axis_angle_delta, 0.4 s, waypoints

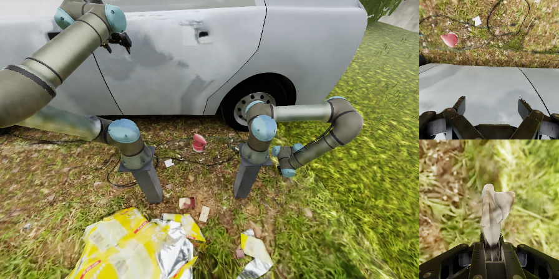R 100 -665 99, 0 0 -100, 3 -100 0, 22. L 377 376 900, 45 0 -89, 0 100 0, 88. Camera -562 -7 1248, 67 -7 -74, -7 -100 3

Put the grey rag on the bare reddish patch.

right position: 13.9 8.6 0.0; rotation: 0.00 0.00 1.00 13.3; gripper: 0.0
